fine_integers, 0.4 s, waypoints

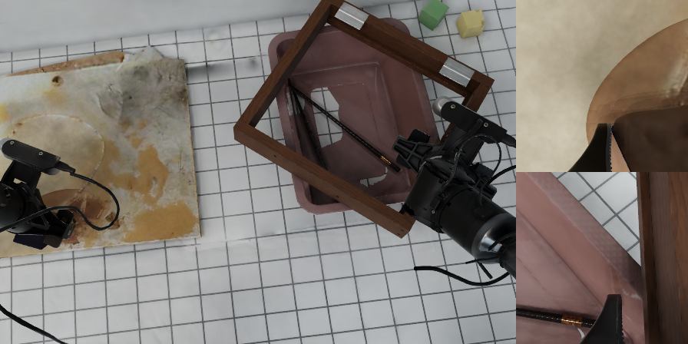R 342 -282 115, 42 -40 -82, -67 -74 2, 67. L 371 316 50, 10 -10 -99, -55 -84 3, 76. Camera 96 36 953, 31 -5 -95, -17 -99 0
34249,-28187,11534,26066,-9948,8216,6694,37136,31560,4990,29387,-8687,1917,7604

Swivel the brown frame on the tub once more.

34434,-28064,12024,26017,-10134,8374,6812,36946,31683,4788,29281,-8651,1744,6565
